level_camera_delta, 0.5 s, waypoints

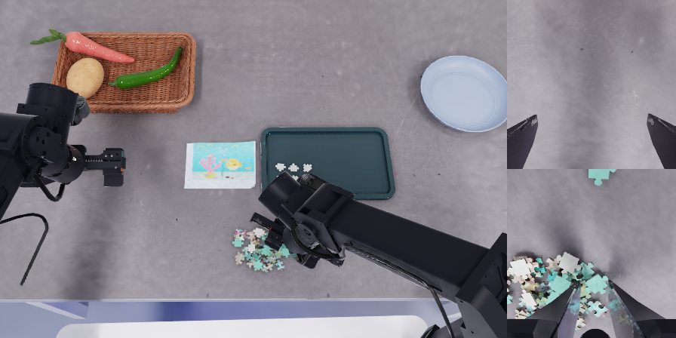R 74 825 212, -14 99 4, 89 15 -44, 22. L -275 709 308, 0 97 24, 100 0 2, 87. Camera 848, 1 91 41, 100 -1 0

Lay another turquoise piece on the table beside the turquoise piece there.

R500506499499500499499 L500500500500500500501
